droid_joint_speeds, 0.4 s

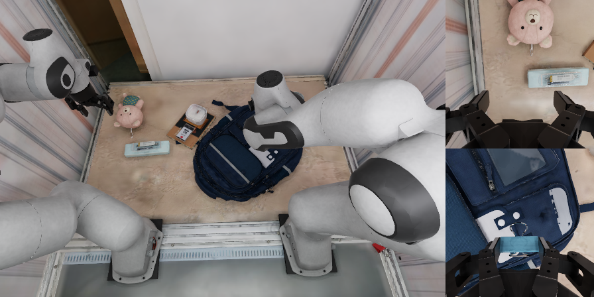R joints 8 -22 16 -166 -4 143 -34, 322 -198 150, 5 -15 -99, 27 -95 16, 49. L joints -28 -25 45 -146 21 126 -44, 400 433 235, 0 0 -100, 0 -100 0, 85. Camera -163 -24 951, 48 1 -88, -3 -100 -2

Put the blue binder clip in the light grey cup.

[-0.18, 0.14, -0.13, 0.09, -0.10, 0.26, -0.05, 0.90, 0.00, 0.00, 0.00, 0.00, 0.00, 0.00, 0.00, 0.00]
